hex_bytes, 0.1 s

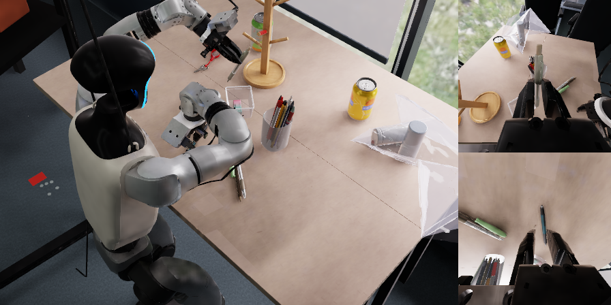R -90 997 879, -7 99 14, -80 -14 59, 19. L 26 835 991, 75 53 -39, -45 -1 -89, 10. Camera 1069, 0 77 64, 100 0 0

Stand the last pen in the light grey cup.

80981980B8227F37C4C37800800800800800800FFF
